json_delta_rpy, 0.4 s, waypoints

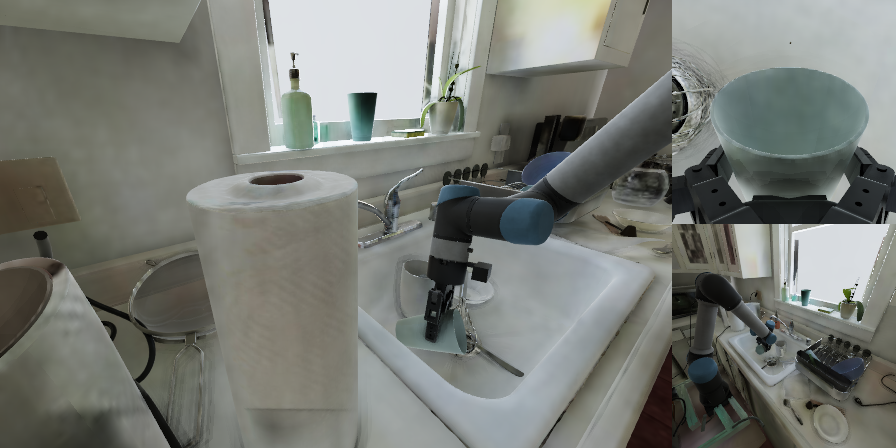R 455 190 94, -16 31 -94, -30 89 34, 76. Camera 210 612 521, 76 -53 -38, -58 -82 -2

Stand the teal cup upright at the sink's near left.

{"arm": {"position": {"x": -11.4, "y": -3.9, "z": 9.6}, "rotation": {"roll": 1.6, "pitch": 14.0, "yaw": -13.8}, "grip": 0.43}}
